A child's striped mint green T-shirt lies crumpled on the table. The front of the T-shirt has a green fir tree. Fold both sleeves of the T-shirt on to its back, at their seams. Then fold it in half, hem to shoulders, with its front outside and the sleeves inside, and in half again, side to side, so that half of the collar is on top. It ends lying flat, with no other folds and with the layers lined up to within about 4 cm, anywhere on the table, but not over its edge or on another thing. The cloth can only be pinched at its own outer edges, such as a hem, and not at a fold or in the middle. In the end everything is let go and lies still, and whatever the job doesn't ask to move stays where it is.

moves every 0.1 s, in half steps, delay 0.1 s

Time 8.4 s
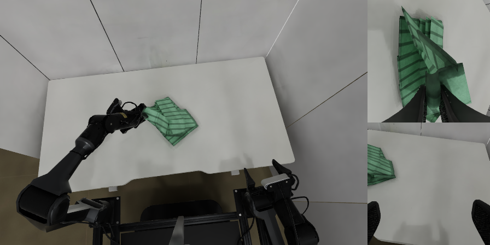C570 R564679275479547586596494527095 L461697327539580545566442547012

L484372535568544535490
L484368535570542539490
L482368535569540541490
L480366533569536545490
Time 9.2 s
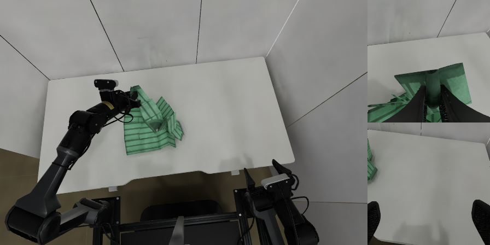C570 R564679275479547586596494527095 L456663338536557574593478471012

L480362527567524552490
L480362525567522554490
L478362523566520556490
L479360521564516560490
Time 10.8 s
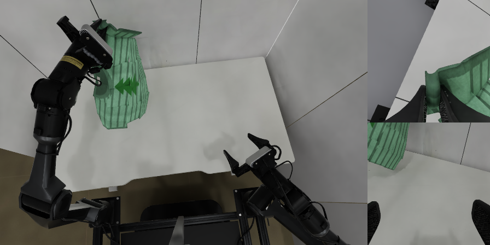C570 R539667292445536575580499560095 L446602356524511596546586478012

R383472480509458511500 L494460498
R421480483506472506500 L494470496
R460486493504488504500 L496476494
R488490501 L497476492504500496490
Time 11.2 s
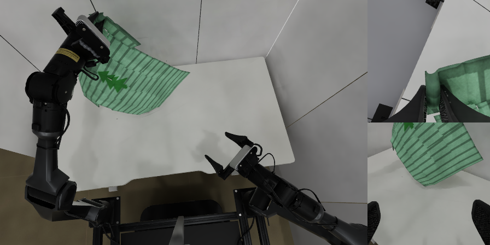C570 R525665289430532564568500573095 L446600357524512596546586478012

R494494504 L497478492504500496490
R496498504 L495478492506500496490
R498500504 L495478492506500496490
L497478492506500496490
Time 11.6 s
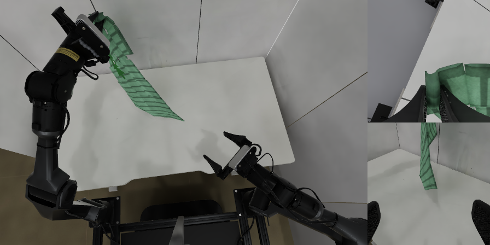C570 R524664290430531564568500574095 L446600357524512596546586478012

L499480492506500496490
L498484494
L498488494
L498492496
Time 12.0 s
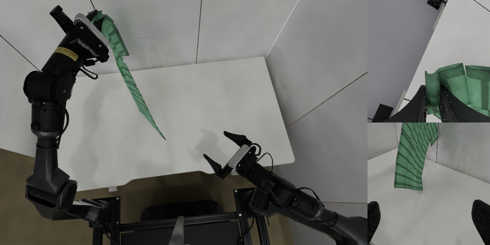C570 R524664290430531565568500573095 L446598357524511597547586479012

L498494496
L498494496
L498496496
hold
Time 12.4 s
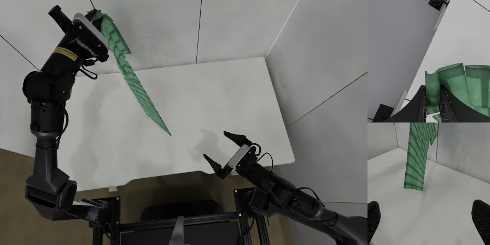C570 R524664290430531565568500573095 L446597356524510597548586480012

hold
hold
hold
hold
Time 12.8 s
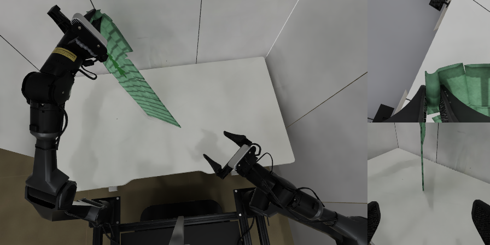C570 R524664290430531565568500573095 L445597356524509597548586480012

hold
hold
hold
hold
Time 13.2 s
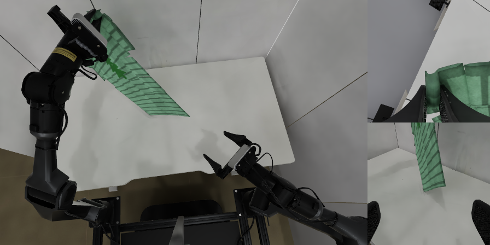C570 R524664290430531565568500573095 L445597356524509597548586480012

hold
hold
hold
hold
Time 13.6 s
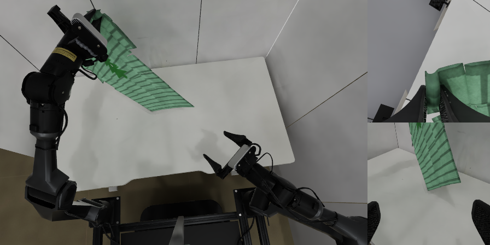C570 R524664290430531565568500573095 L445597356524509597548586480012

hold
hold
hold
hold
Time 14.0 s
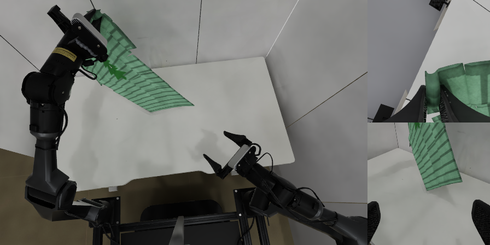C570 R524664290430531565568500573095 L445597356524509597548586480012

hold
hold
hold
hold
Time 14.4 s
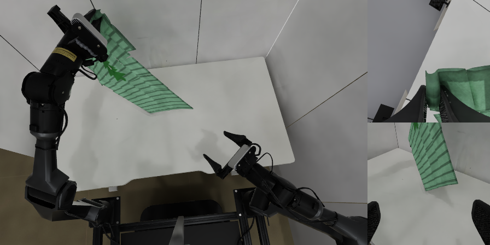C570 R524664290430531565568500573095 L445597356524509597548586480012

hold
hold
hold
hold
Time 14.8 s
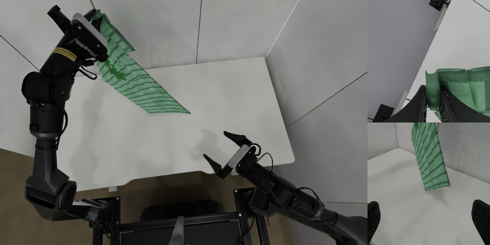C570 R524664290430531565568500573095 L445597356524509597548586480012

hold
hold
hold
hold
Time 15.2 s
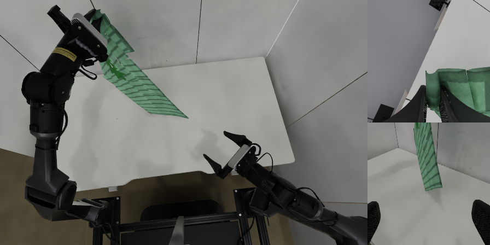C570 R524664290430531565568500573095 L445597356524509597548586480012

hold
hold
hold
hold
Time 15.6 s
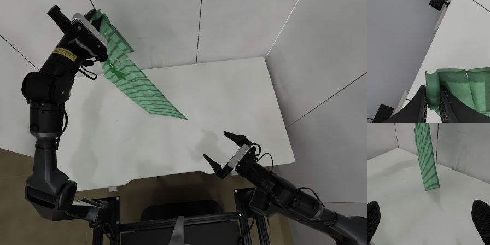C570 R524664290430531565568500573095 L445597356524509597548586480011

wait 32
R491504511499500488500
R480510523495502478500
R461522550488498463500
R447532571483494453500
R438538588481488455500
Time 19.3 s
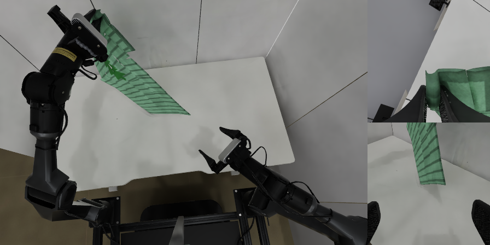C570 R519666297438547563568491573095 L445597356524509597548586480011

R434540594480482463500
R441540600484482473500
R447538603487482483500
R447544599491484491500
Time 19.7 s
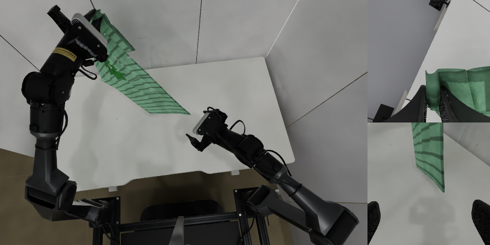C570 R509673312444564553559486579095 L445597356524509597548586480011

R446548595494486498500
R443554576498492502500
R444554560
R457538541504502504500
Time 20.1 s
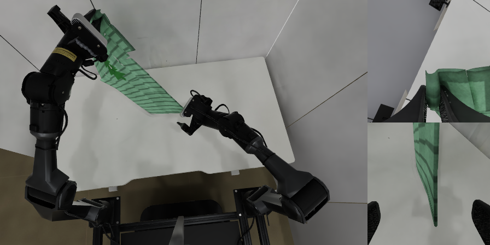C570 R499686328443569545553489584095 L445597356524509597548586480011

R468522528504502504500
R481504515504502504500
R489494509504502504500
R496492506
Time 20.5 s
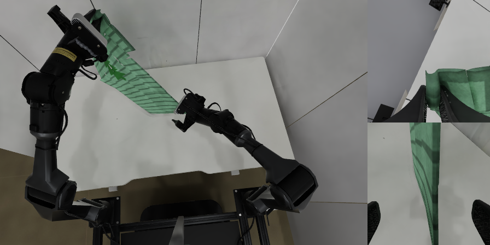C570 R496690331444569545553488584095 L445597356524509597548586480011

R496490504
R498492504
R498492504
R498492502
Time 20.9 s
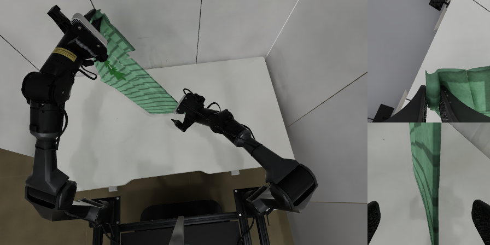C570 R495689331443568546553488584095 L445597356524509597548586480011

R498494502
hold
hold
hold
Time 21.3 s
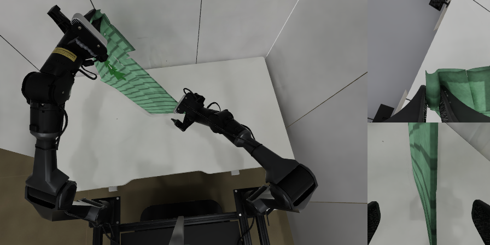C570 R495689331443568546554488584095 L445597356524509597548586480011

hold
R500498500500500500460
R500498500500500500460
R500500498500500500460
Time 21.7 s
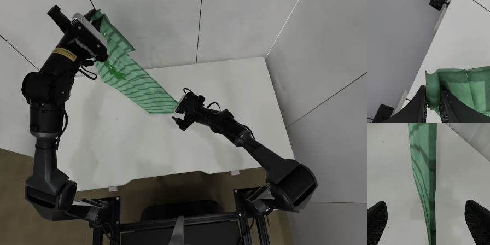C570 R495689331443568547554488584061 L445597356524509597548586480011

R502500498500500500460
R502500498500500500460
R502500498500500500469
R502500500500500500486
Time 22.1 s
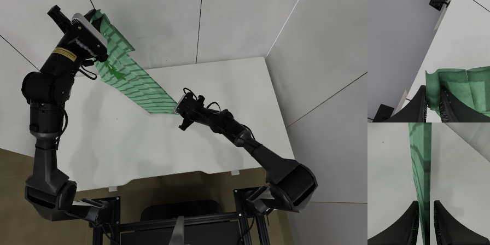C570 R495689331443568547554488584012 L445597356524509597548586480011

R502500500500500500492
R502500500500500500492
R502502498500500500492
R500500498
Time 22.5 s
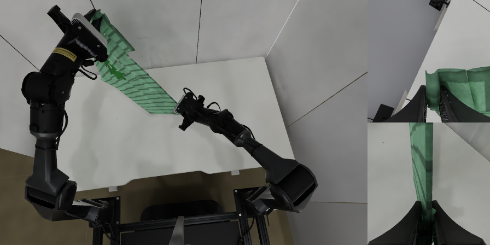C570 R495688331443567546554488583009 L445597356524509597548586480011

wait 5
R504498504502500498492 L498502504
R505494508504500498492 L498504506498498498490
R509484521510500495492 L495510512497494492490
R512474531517498491492 L493516518495492488490
R519456547525500486492 L486524527495486482490
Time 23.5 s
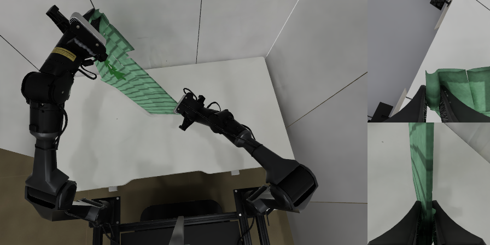C570 R496687333444567548553484584009 L444598357521510597551584480011

R526446560529502482492 L486532535493484478490
R533436574536502476492 L483538545494478472490
R539434583538502470492 L483544551494476468490
R546426595541502461492 L478554559495472462490
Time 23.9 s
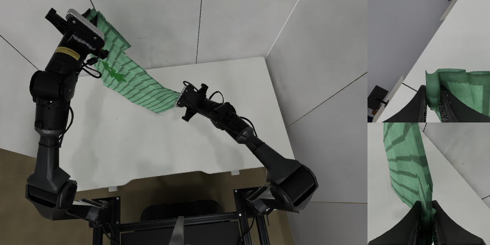C570 R500676343450561562549462578009 L440602361510510599565574486011

R549422605543502455492 L476560567497470458490
R555416612543504449492 L473564568499468454490
R557414614544504445492 L471564570501466452490
R555420608540504442492 L474560566505468456490
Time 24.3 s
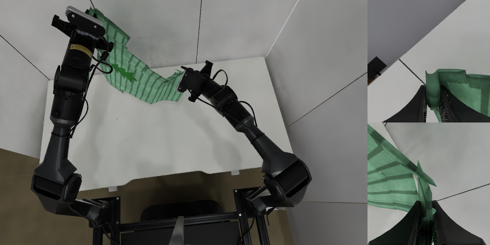C570 R507661361465554577537432564009 L434611371493511599583555500011

R553426602536504444492 L476556561507472458490
R548436589529504448492 L479550553508476464490
R545444581523504451492 L481546547508478468490
R540452569519504457492 L483540541508480472490
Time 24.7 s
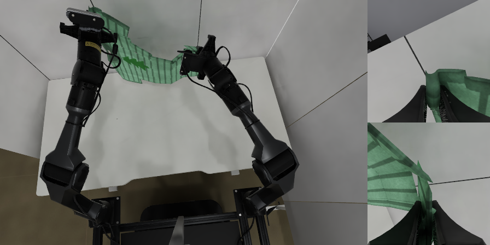C570 R513649375478546586517415550009 L430618378481509598592537514011

R536458560514504463492 L482536537506482476490
R531468548512504469492 L484528529505484482490
R525476540510504475492 L484522523505486486490
R520486529505504480492 L485518517505488490490
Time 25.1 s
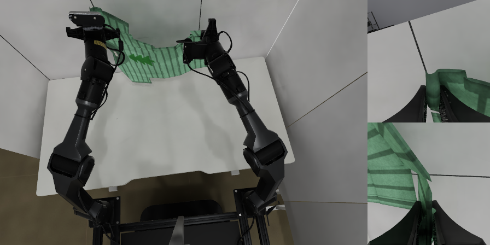C570 R517641384487540591500409541009 L428624384474508596594523524011

R517490523503504486492 L489514513502492494490
R515496515501504492492 L489510507500494498490
R513500509500504494492 L492508505
R510502507 L494506506
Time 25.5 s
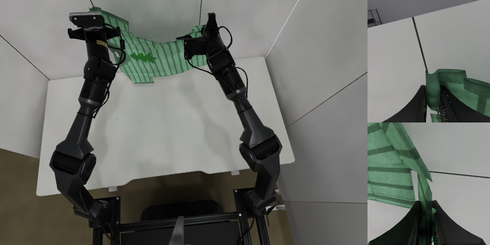C570 R518640387489539591495408539009 L427624385472507596595520526011

R510504505 L494506506
R510504505 L494508504
R508504505 L496508504
R508504505 L498506502
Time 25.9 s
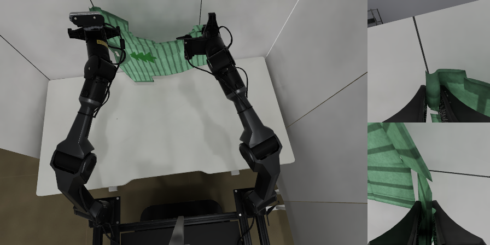C570 R518640387490539591495408539009 L427625385471507596594520527011

R506504504 L498504502
R504500502
hold
hold
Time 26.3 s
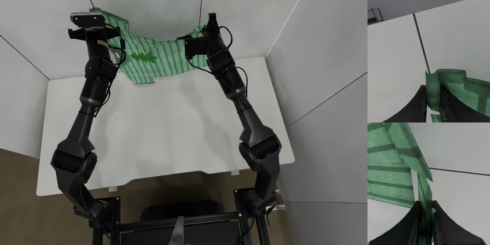C570 R519640387491540591494408539009 L427626386471508595594521527011

hold
hold
R500502494 L500502494
R501506490 L501506490
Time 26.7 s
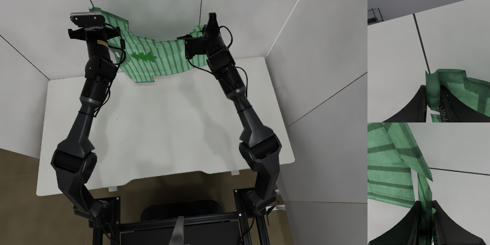C570 R519640387491540591494408539009 L427625386470508595594521527011

R502516474496500502492 L502516474500504500490
R500516462496498502492 L503518460500506500490
R500512446496498502492 L508514442502508500490
R498510436496496502492 L512510435502510500490
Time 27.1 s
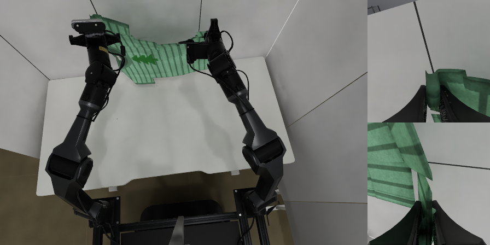C570 R521646383493544589495410544009 L425631381470509595594522527011

R497510428 L517510429502512500490
R497510426498496502492 L517512427500512500490
R496510432498496502492 L517512431500512500490
R498510438496498502492 L514512437500510500490
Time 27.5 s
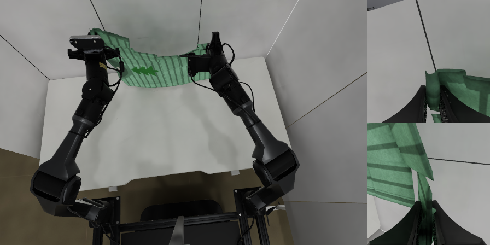C570 R522648373493547588494412547009 L426633371474509596594523523011

R497504454 L513508453502508500490
R496502466 L510504465502506500490
R497502480 L509500479
R497500486 L509498487
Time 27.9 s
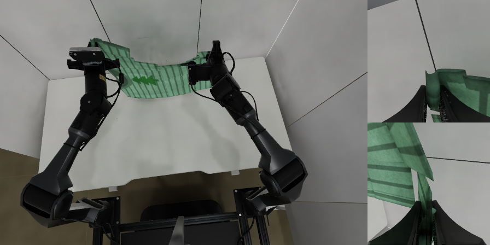C570 R522649366493548587495412548009 L427634364477509597595524521011

R497498490 L507498492
R497498492 L507498492
R497498492 L507498492
R497498492 L506498494
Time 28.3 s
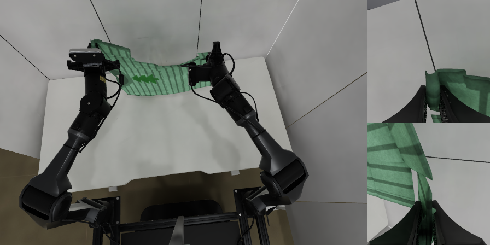C570 R522650366493548587495412548009 L428634363478509597595524520011

R496496494 L504498496
R496496496
hold
hold
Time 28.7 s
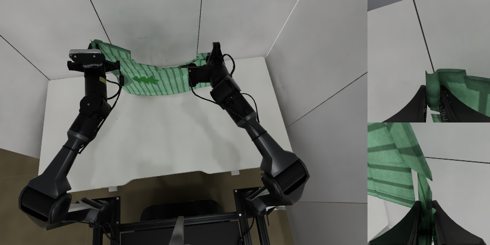C570 R522649365492548587495412548009 L428634363478509597595523519011

hold
hold
R499504510498498500492 L499504510
R499508518 L499510518498502500490
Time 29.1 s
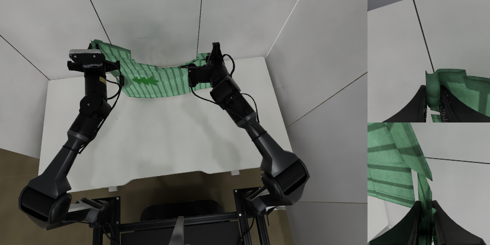C570 R522649365492548587495412548009 L428634363478508597595523519011

R493522542496498498492 L495522542498504500490
R492534566492500499492 L494534564498506502490
R490538592490500499492 L488536591
R489534606490500499492 L489530610
